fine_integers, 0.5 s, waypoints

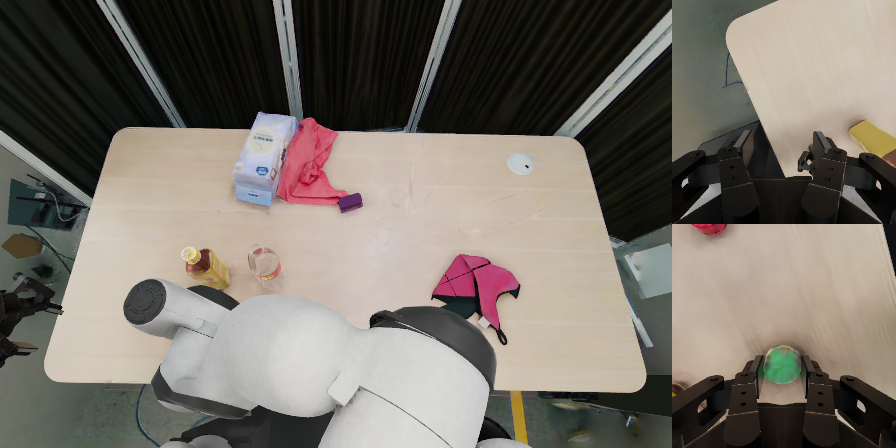R 289 285 25, -1 0 -100, -93 36 1, 32. L 249 459 313, 0 -1 -100, 94 -35 0, 53. Camera 206 2 902, 38 1 -93, 5 -100 1
28940,28480,2536,17747,-25842,-35,3167,24886,45866,31337,25730,17884,-58,5280

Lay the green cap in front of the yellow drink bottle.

29030,28622,2442,17777,-25873,-33,5283,24886,45870,31335,25740,17885,-62,5271
